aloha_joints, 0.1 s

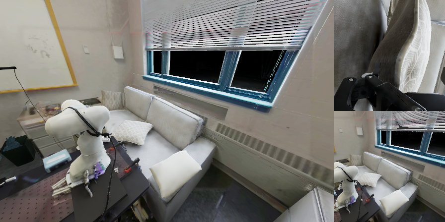R joints 94 93 -4 -76 -95 105 -105, 233 545 114, 96 22 -20, 18 9 98, 87. Camera -26 -617 996, 65 62 -44, 71 -70 4
[1.646, 1.617, -0.075, -1.323, -1.666, 1.838, -1.836, 0.99]

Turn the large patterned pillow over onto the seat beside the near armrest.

[1.612, 1.683, -0.101, -1.225, -1.696, 1.873, -1.863, 1.00]
